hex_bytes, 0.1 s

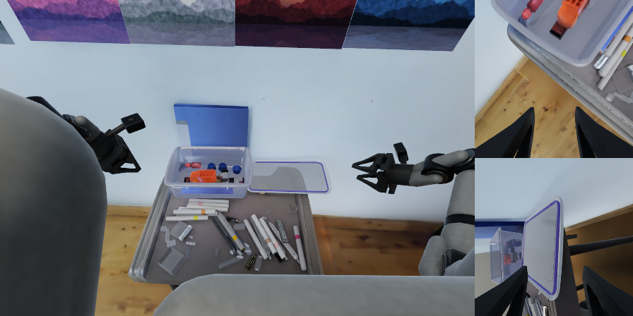R 371 525 469, -64 53 56, 52 83 -18, 49. L -271 457 428, 37 89 27, 60 0 -80, 37. Base. Camera 629, 1 71 71, 100 -1 0

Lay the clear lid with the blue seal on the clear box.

7FF8187FB80780A81D72C800800800800800800952800800800
